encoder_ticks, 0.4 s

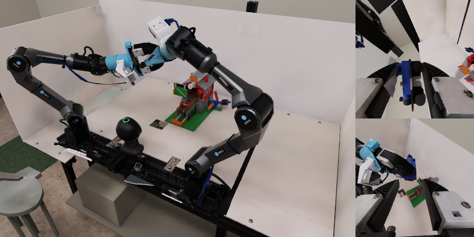R joints 81 54 -73 -37 62 16, 167 -49 526, 62 64 -45, 79 -52 34, 57. L joints -45 56 -34 38 -33 78, 203 -7 501, 46 -87 16, 43 6 -90, 53. Camera -543 -509 840, 71 40 -57, 49 -87 0
2971,2658,1218,1627,2757,2227,57,1541,2690,1661,2484,1677,2936,53

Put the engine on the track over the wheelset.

2912,2710,1204,1672,2730,2189,56,1541,2690,1661,2484,1677,2936,13
